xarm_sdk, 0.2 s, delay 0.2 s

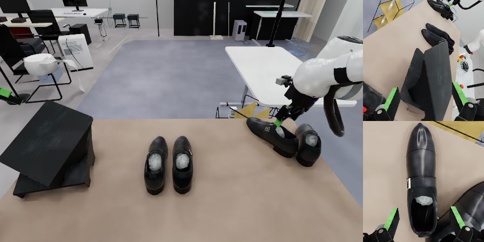R 576 -415 123, 19 8 -98, 39 -92 0, 87. L 580 598 240, -6 -89 -46, -60 -34 72, 88. Camera -5 26 597, 78 -2 -62, -3 -100 1
right.set_servo_cartesian([575.8, -414.9, 123.2, -180.0, -12.0, 22.8])
right.set_gripper_position(841)
left.set_servo_cartesian([579.7, 598.2, 240.0, 122.5, -31.1, -22.0])
left.set_gripper_position(850)

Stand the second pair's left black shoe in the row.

right.set_servo_cartesian([580.7, -409.1, 96.9, -179.8, -11.6, 22.3])
right.set_gripper_position(850)
left.set_servo_cartesian([579.5, 598.4, 239.8, 122.6, -31.1, -22.1])
left.set_gripper_position(849)
